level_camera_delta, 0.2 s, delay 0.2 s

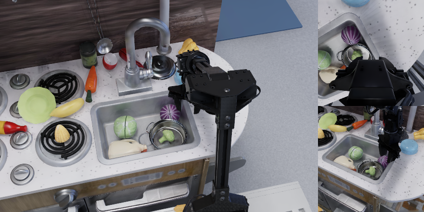R 73 803 596, 3 100 -5, 97 -4 -25, 31. Camera 862, 0 80 60, 100 0 0

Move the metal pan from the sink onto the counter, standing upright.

R443525502499514495499
